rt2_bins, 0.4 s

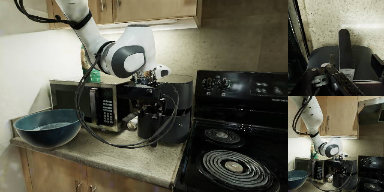R 570 -95 179, 35 2 -94, -4 100 0, 64. Camera -19 -323 406, 89 39 -22, 40 -92 0

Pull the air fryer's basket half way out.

1 128 128 128 128 128 128 68
